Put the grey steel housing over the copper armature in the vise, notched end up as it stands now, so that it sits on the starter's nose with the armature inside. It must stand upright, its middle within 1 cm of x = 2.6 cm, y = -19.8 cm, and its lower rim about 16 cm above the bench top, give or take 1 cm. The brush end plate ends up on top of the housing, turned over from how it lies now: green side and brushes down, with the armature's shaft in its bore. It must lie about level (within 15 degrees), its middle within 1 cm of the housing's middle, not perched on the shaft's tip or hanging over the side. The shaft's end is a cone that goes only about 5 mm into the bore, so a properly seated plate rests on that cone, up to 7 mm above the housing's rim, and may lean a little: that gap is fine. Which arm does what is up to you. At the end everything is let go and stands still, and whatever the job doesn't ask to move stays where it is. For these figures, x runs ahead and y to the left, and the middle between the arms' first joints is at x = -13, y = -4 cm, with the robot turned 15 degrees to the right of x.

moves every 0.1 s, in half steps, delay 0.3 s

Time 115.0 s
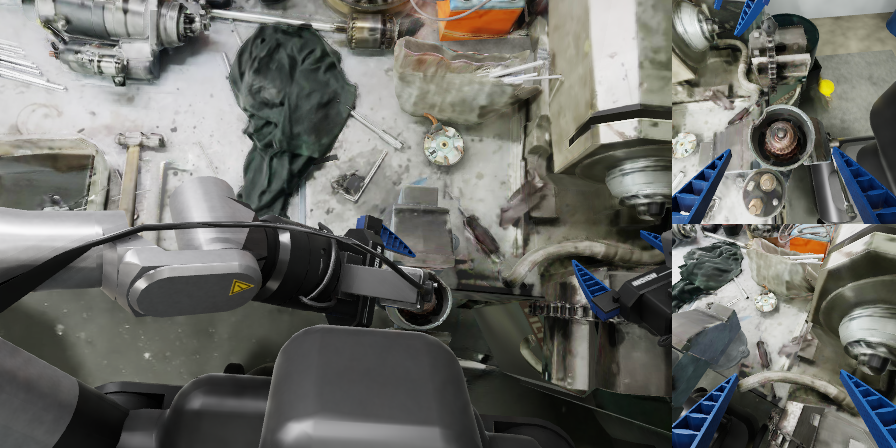C579 R588682277472576559591502541101e610647175 L522676259572568488484500401100e413601256

R406500506481488491500e514442595
R416504499483488491500e505452588
R430506496486490493500e501462576
R445506493490492495500e498474558
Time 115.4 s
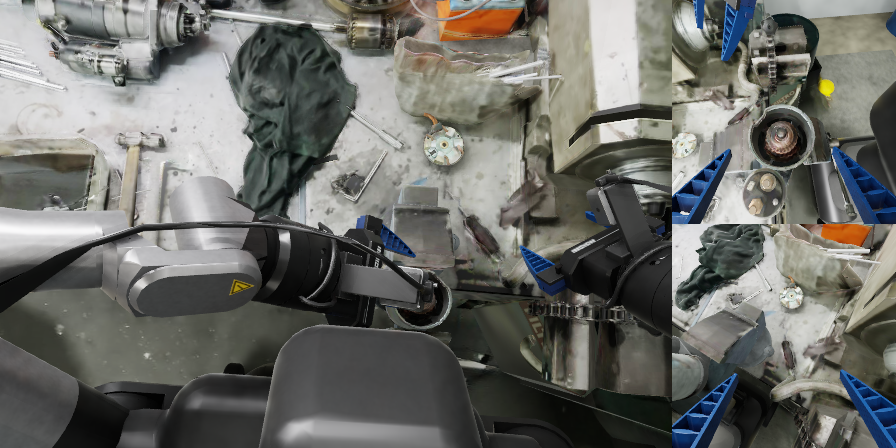C579 R571681281473585545589504546101e616635192 L522676259572568488484500401100e413601256

R468504494494494498500e498484534
R486500497e499494514
hold
hold
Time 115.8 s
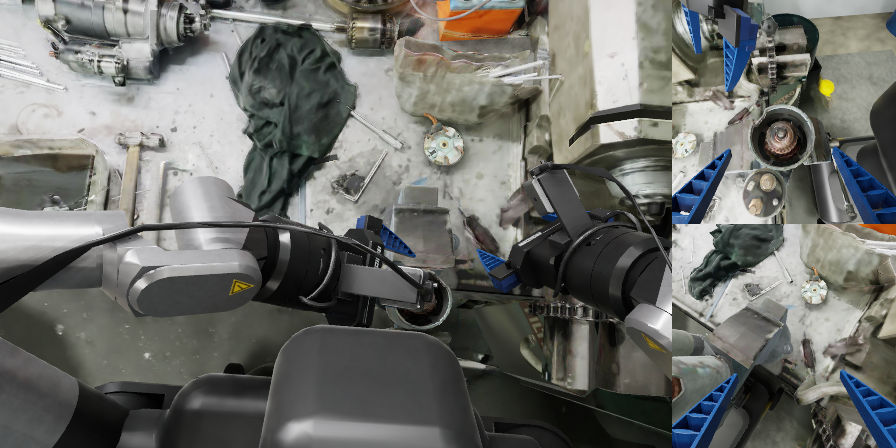C579 R559682280474590536586505550101e616628205 L522676259572568488484500401100e413601256

hold
hold
R503504512500502498500e499496510
R506512540500506498500e496490532
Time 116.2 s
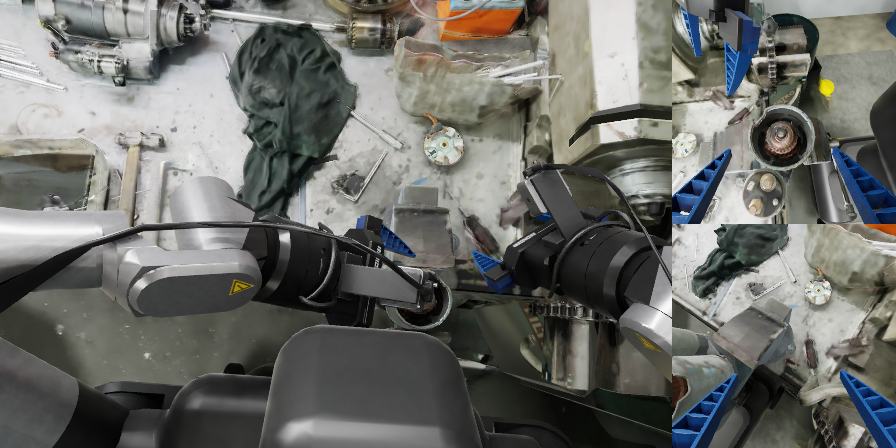C579 R557682280473590535586505551101e616627207 L522676259572568488484500401100e413601256

R509526574500512496500e492486563
R510550604500516496500e488488589
R505576620498514496500e481498609
R500604622496514496500e474518622
R489626617498512496500e468540624
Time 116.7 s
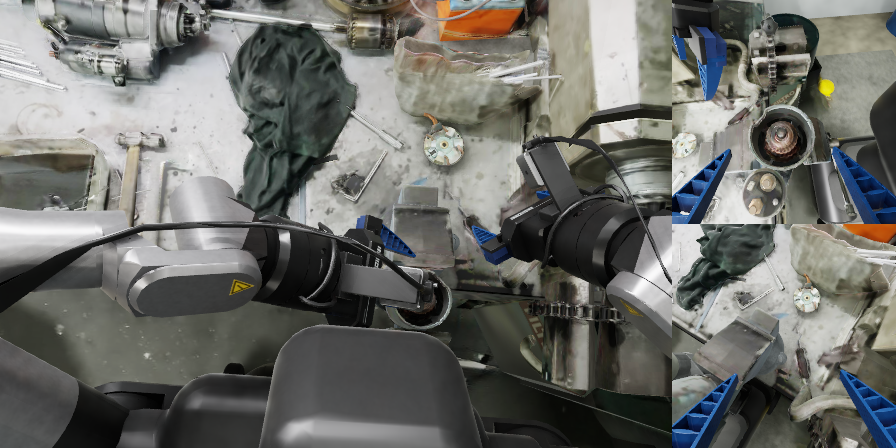C579 R559685292478590538589503545101e615626216 L522676259572568488484500401100e413601256

R478644600498508496500e463558617
R471650574496506498500e460570601
R467642548e463572578
R470616528e469564554
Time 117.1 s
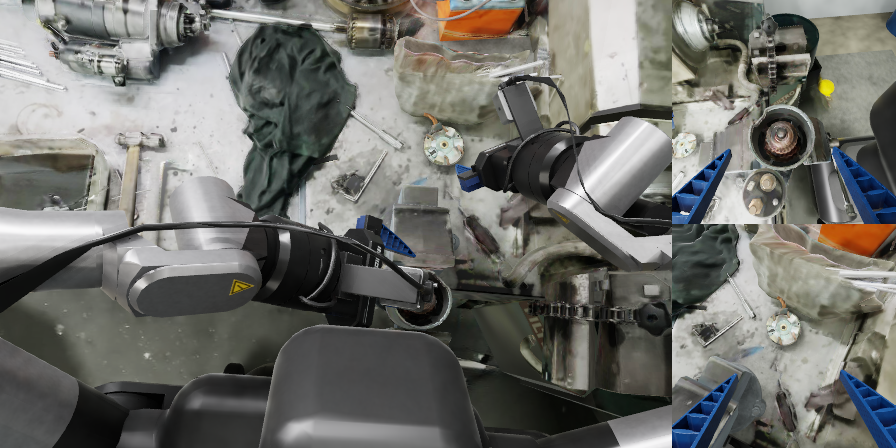C579 R558709320485590541593499536101e608632241 L522676259572568488484500401100e413601256

R479574511e482542531
R492532502e493518510
R498508500
hold
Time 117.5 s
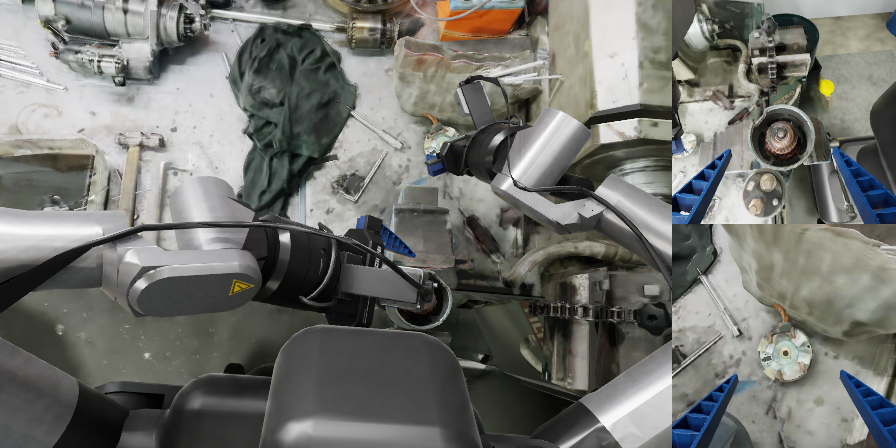C579 R552729327485591540594500535101e603642254 L522676259572568488484500401100e413601256

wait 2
R497526512e491516511
R490574535e472548532
R490592535e466558534
R495556512e481534517
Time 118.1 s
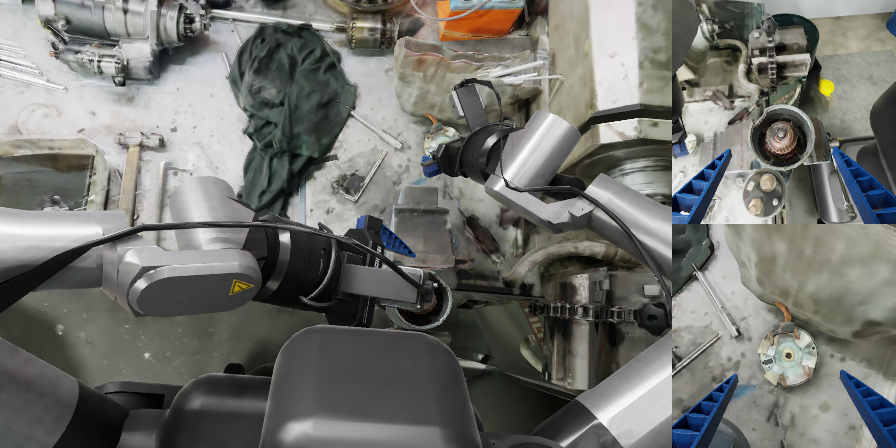C579 R551733329485590540594500535101e601646256 L522676259572568488484500401100e413601256

R500516502
hold
hold
hold
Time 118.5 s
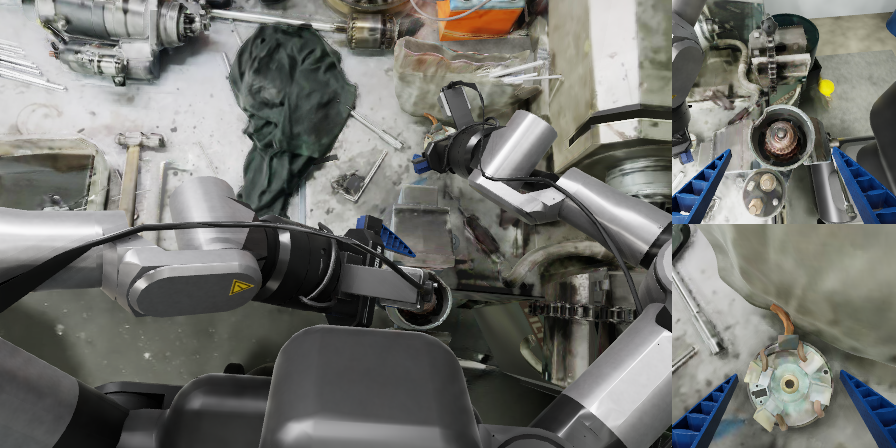C579 R550745333485591539594500535101e597652260 L522676259572568488484500401100e413601256

R500498502500500500460
R500498502500500500460
R500498500500500500460
R498498500500500500460
R498498500500500500460
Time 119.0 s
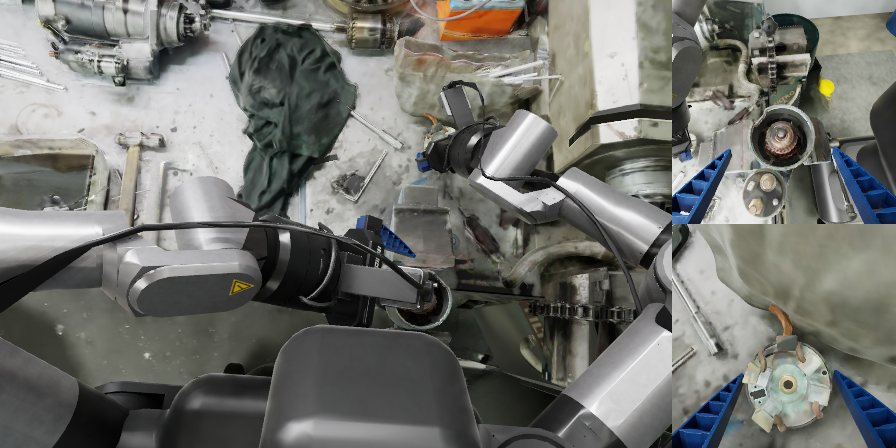C579 R550745333486591539594500535076e597652260 L522676259572568488484500401100e413601256

R500500500500500500460
R500488500
R500476500
R498466504
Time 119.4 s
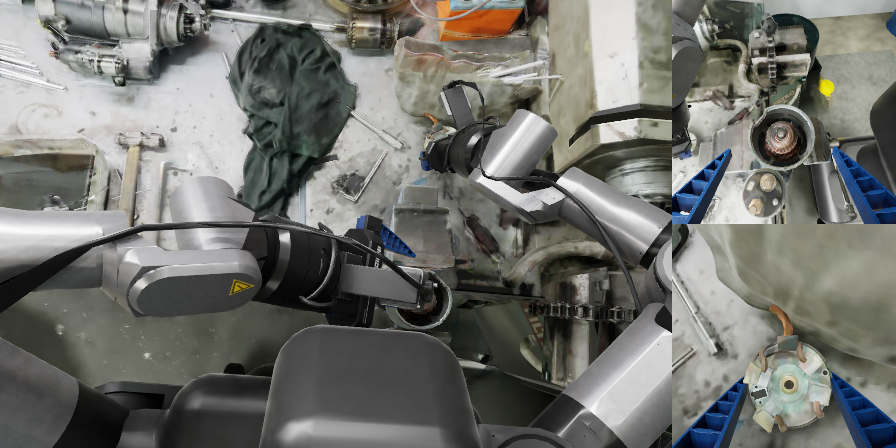C579 R550745333486591539594500535076e597652260 L522676259572568488484500401100e413601256

R498464504
R500466504
R500466504
R500466504
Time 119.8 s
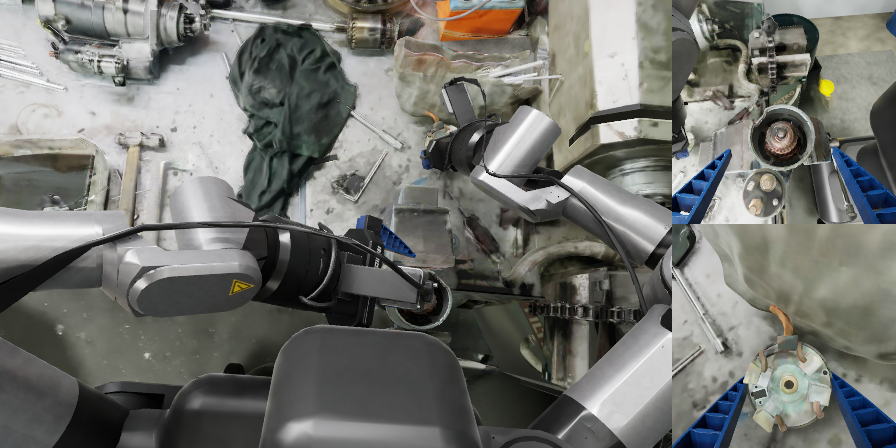C579 R550741332486591539594500535076e597650260 L522676259572568488484500401100e413601256

R498466504
R500466504
R500466504
R500478504
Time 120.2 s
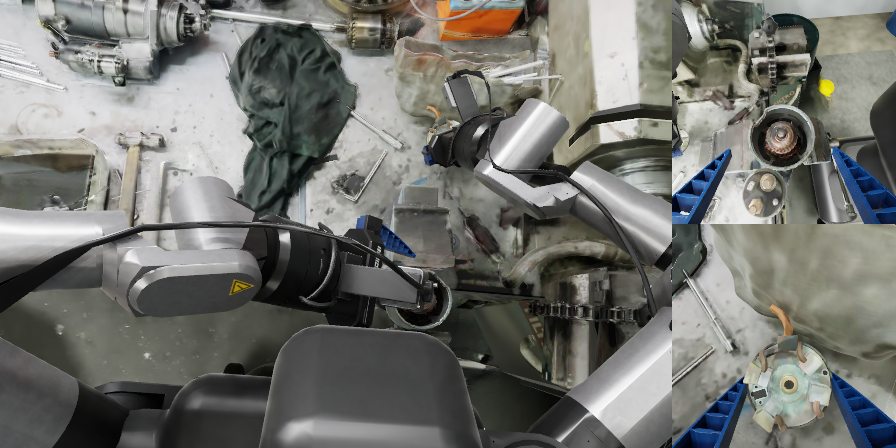C579 R550735332486591539594500535076e598647259 L522676259572568488484500401100e413601256

R500490504
hold
hold
hold
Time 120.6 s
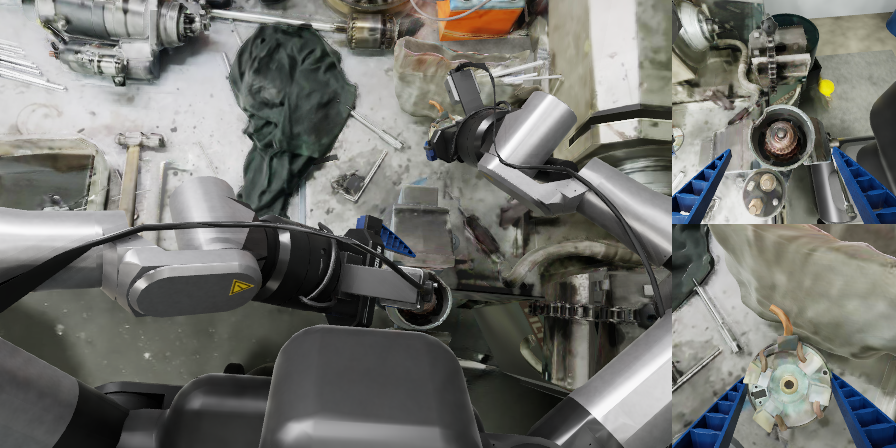C579 R550730333486591539594500535076e599645258 L522676259572568488484500401100e413601256

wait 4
R496494500502498502490e504498496
R490484499502492504490e508492494
R480468497504486508490e509486487
R472450500507480512490e513478483
R466434502511476515490e517472477
R462418504515474517490e518468473
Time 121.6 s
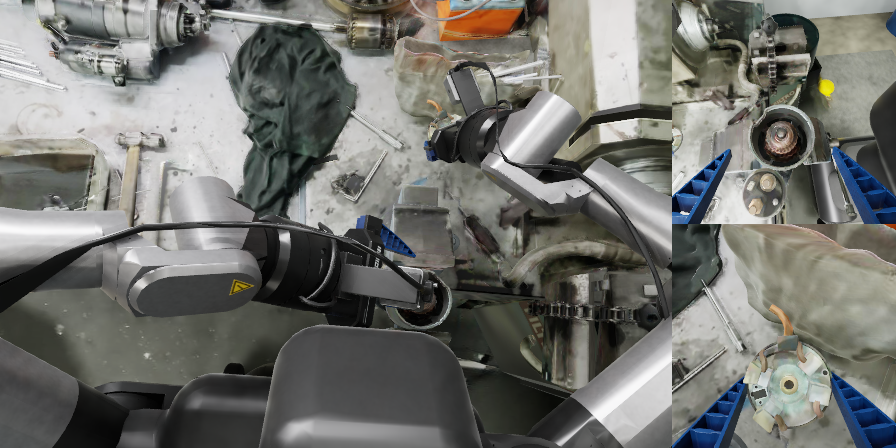C579 R549728333482590539592501539076e600644257 L522676259572568488484500401100e413601256

R460404502521472519490e520468467
R460392504525472520490e522468463
R462384504529472518490e520468463
R466380506531476518490e518470461
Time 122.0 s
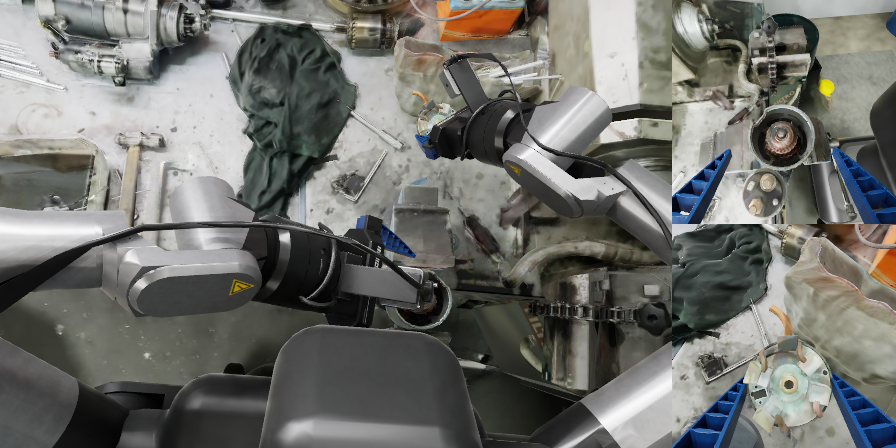C579 R541714332465584542583507556076e603638252 L522676259572568488484500401100e413601256

R470380506533480518490e518474461
R480386505533484514490e516478463
R484398503531488512490e514482465
R490414501527490510490e510486471
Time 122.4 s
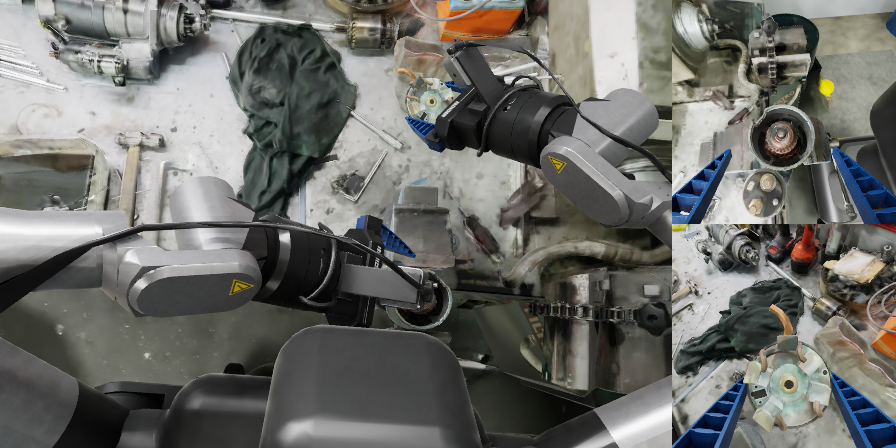C579 R533691333445568549569504572076e607632245 L522676259572568488484500401100e413601256

R494436500518494507490e509490477
R498462500510498503490e503494488
R498484500e502498494
R500496500
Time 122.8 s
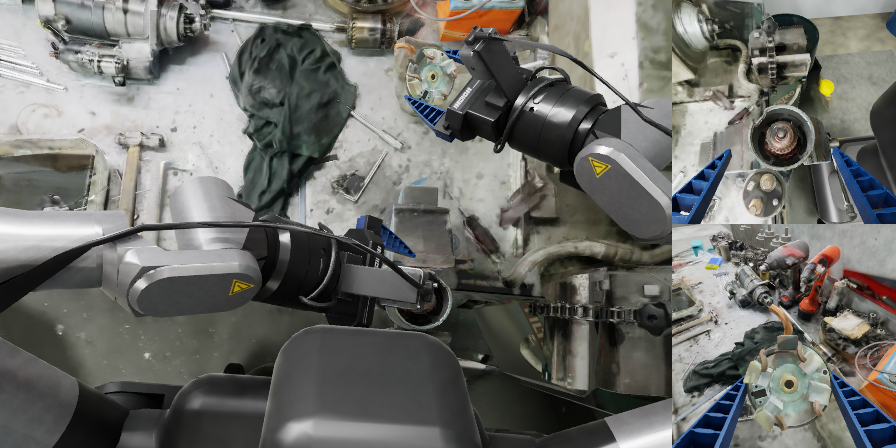C579 R530671334436553556562494578076e609629239 L522676259572568488484500401100e413601256

hold
hold
hold
L500500500498500500500e502500502
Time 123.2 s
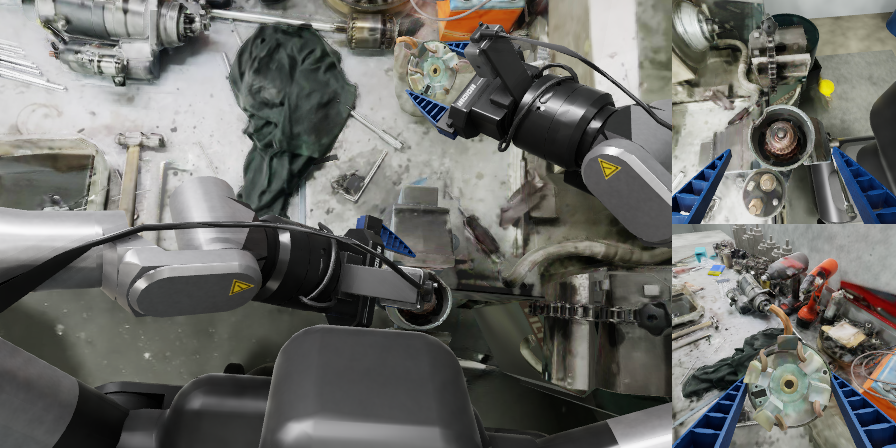C579 R530668334435550557562492578076e610628237 L522676259572568488484500401100e413601256

L500504498492496502500e504502506
L500508498482492503500e505506510
L500512494474492504500e507508516
L498514492466486506500e507512520
L499514490458484507500e509516523
L503510488452484505500e510518527
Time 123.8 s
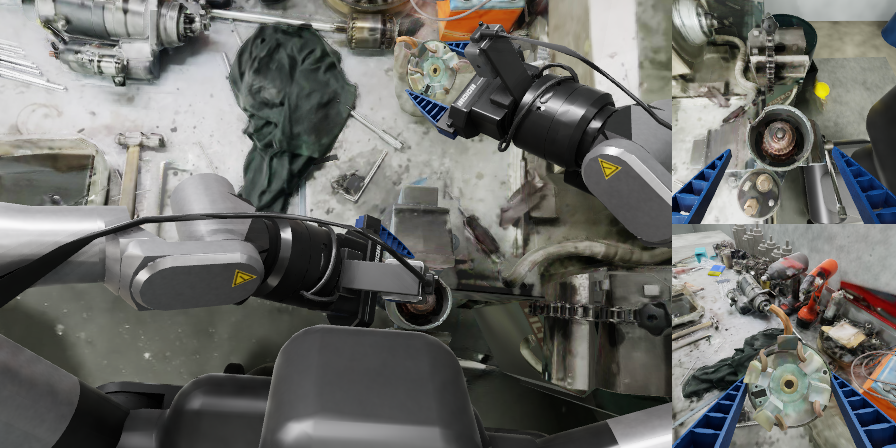C579 R530668334435550557562492578076e610628237 L522676259572568485487492401100e413602257

L505508490446480505500e512522529
L509502489442478506500e510526531
L514494493438478504500e512530533
L520486497434478500500e512534535
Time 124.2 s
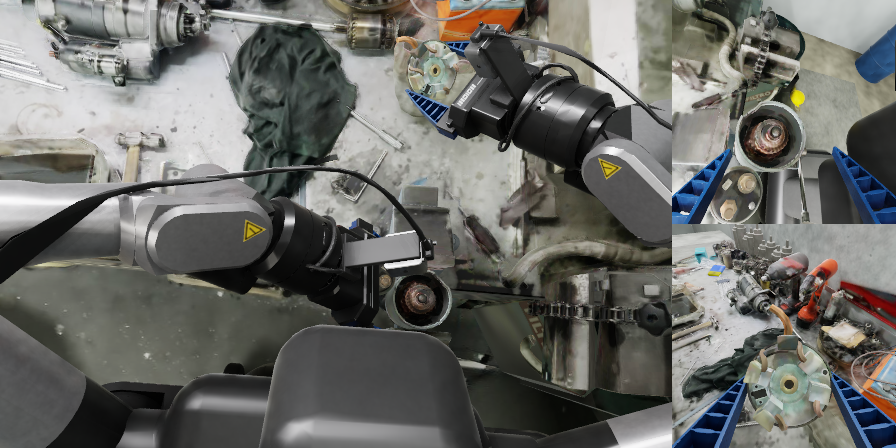C579 R530668334435550557562492578076e610628237 L522678257572564473499461408100e415605262

L522482499428478498500e512538537
L524478502426478497500e512542537
L529468508423480493500e514546537
L500500500500500500500
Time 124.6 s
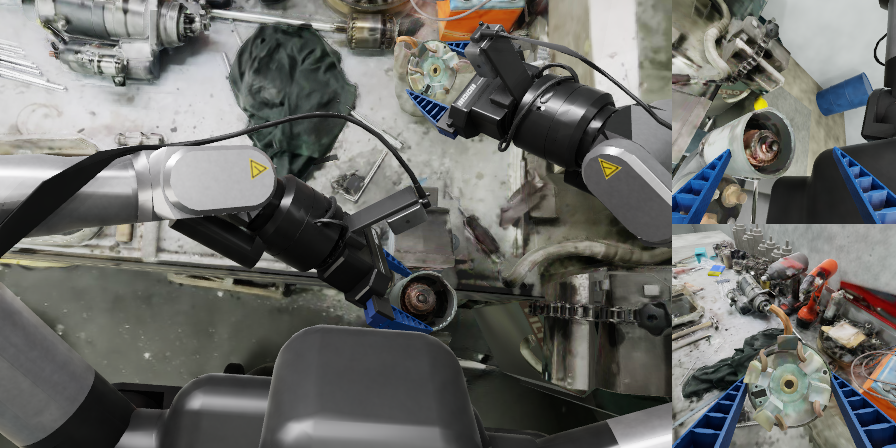C579 R530668334435550557562492578076e610628237 L526674259579546460515422440102e417611268

L500500500500500500500
L508474501484494497500
L506494504484496497500
L502498494
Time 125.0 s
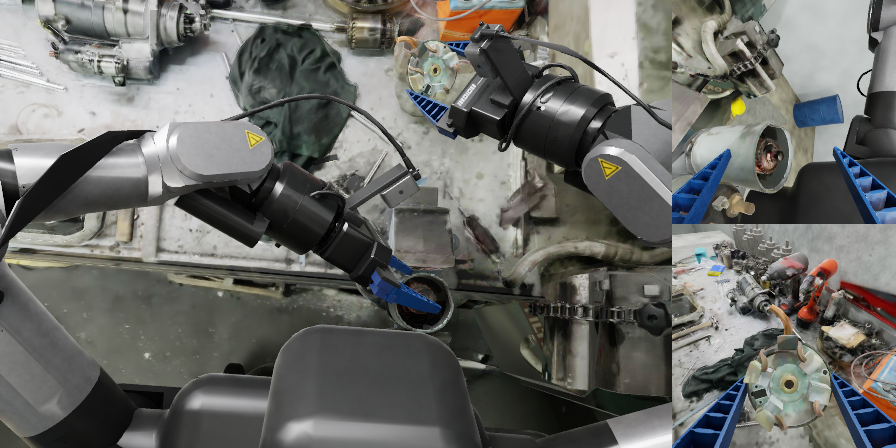C579 R530668334435550557562492578076e610628237 L527674261582541459517415450102e418614271

L502498494
L502498494
L501500492
L502492502
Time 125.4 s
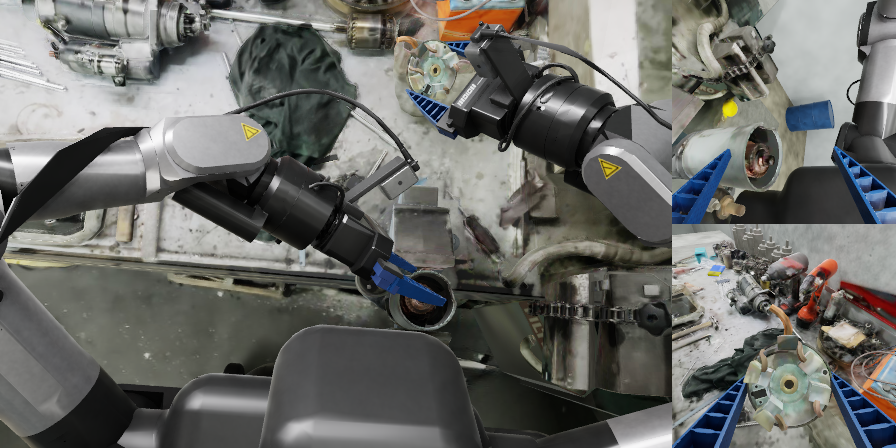C579 R530668334435550557562492578076e610628237 L528672262583537459518412456102e417614271

L501486514
L499482522
L498486528
L498488528
L500488528
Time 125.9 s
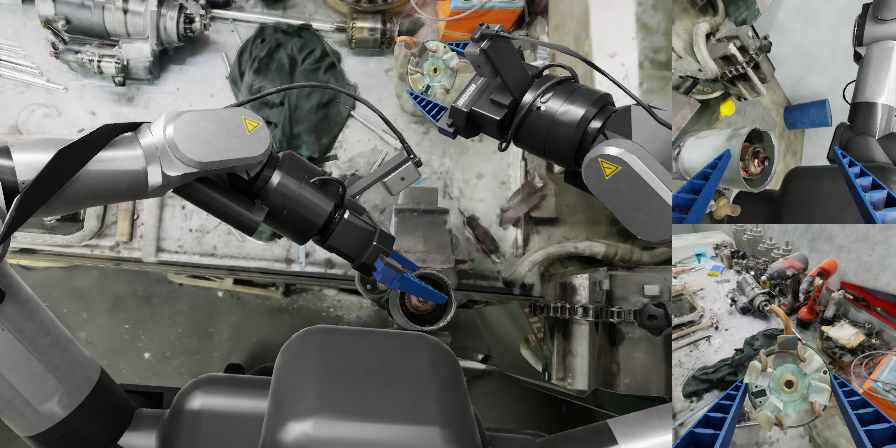C579 R530668334435550557562492578076e610628237 L528669263583536457517411457102e418614271

L500486528
L498486528
L499494520
L499502510
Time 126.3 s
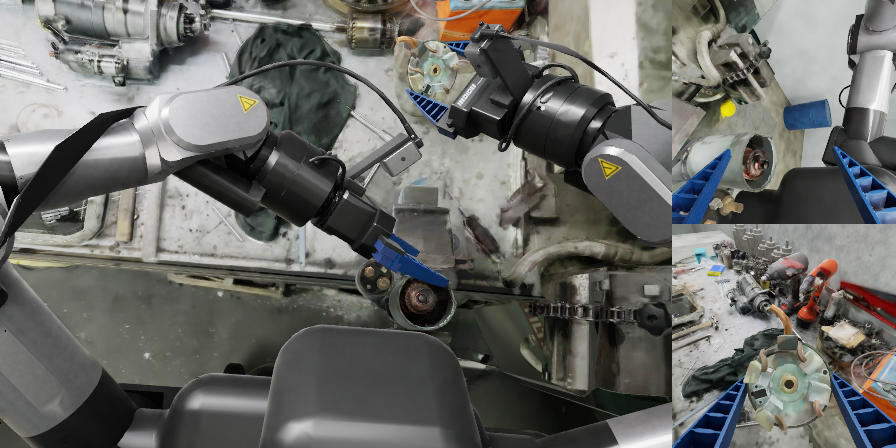C579 R530668334435550557562492578076e610628237 L528666268583536457516411457102e419613271

L498504504
L498502504
L498502504
L498502504
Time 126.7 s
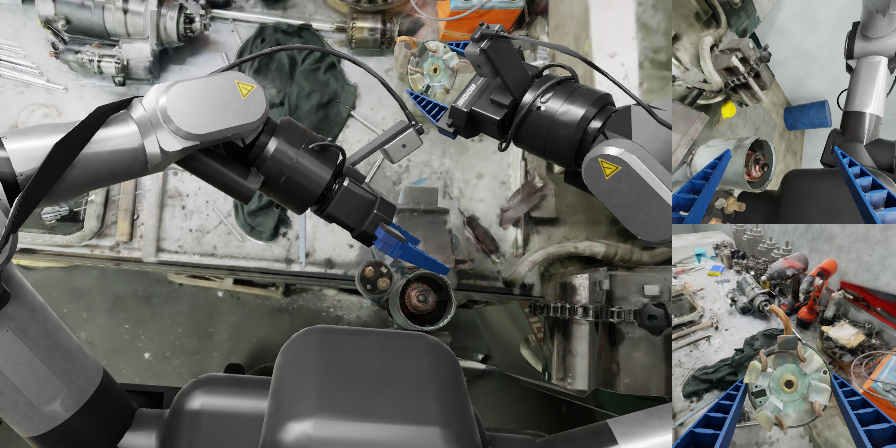C579 R530668334435550557562492578076e610628237 L528665271583536458517411457102e420612271

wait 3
L500502498506500500500e500496496
L497508490520506499500e499488490
L493516478538516498500e501478484
L490520475552522497500e501470478
L486522471562528496500e500466470
L482524471570534496500e498462466
L482524473574538493500e498462462
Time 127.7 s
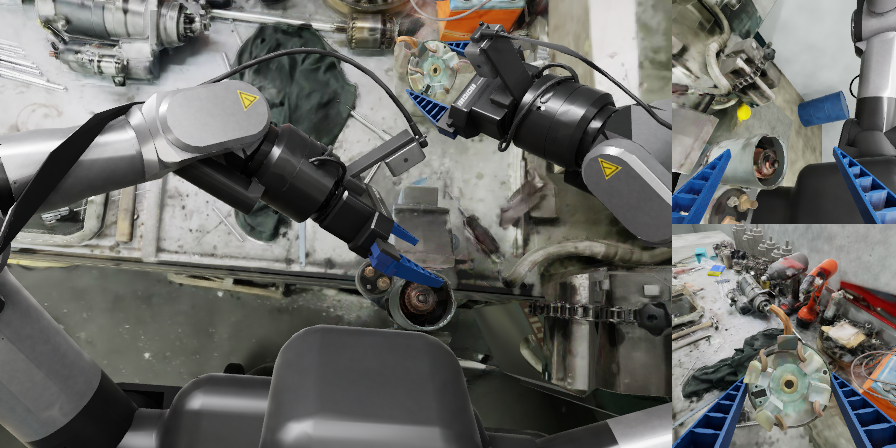C579 R530668334435550557562492578076e610628237 L527667269580544460512422439102e420609268

L483520477572538494500e498466462
L483518481564536494500e496470462
L485514485556534495500e496474468
L487510489542526497500e496482474
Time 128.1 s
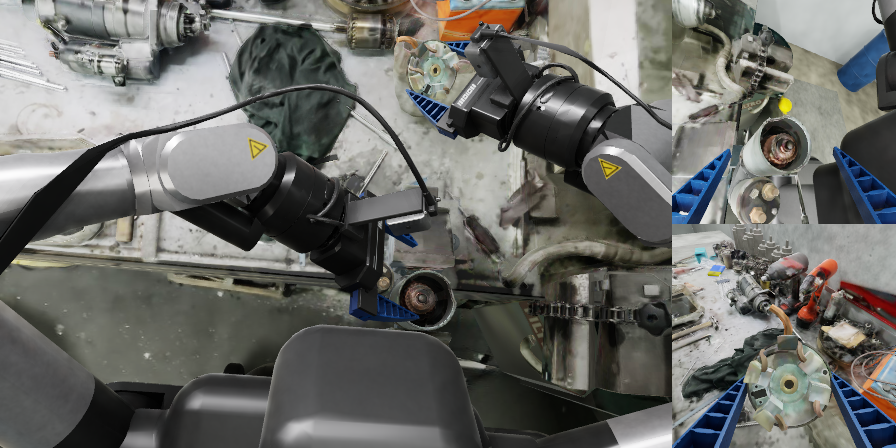C579 R530668334435550557562492578076e610628237 L524672263573559467489463408102e420602262

L492504495526516498500e497488484
L498502498510506499500e500496492
L500500498
hold
